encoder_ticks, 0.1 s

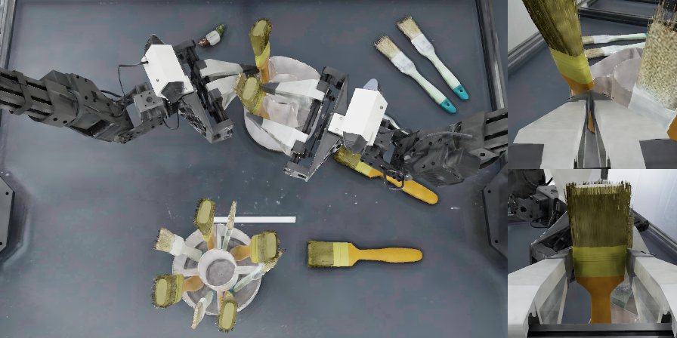R joints -14 16 50 11 -69 -12, 136 -17 166, 38 92 1, 92 -38 12, 37. L joints 23 25 40 0 -58 0, 204 3 110, 41 -90 -12, -91 -42 1, 0. Camera -148 -4 822, 28 0 -96, -1 -100 0
1891,2232,2619,2178,1265,1915,37,2311,2328,2503,2051,1390,2045,0

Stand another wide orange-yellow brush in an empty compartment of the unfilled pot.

1886,2255,2631,2170,1244,1919,0,2308,2343,2520,2053,1413,2049,0
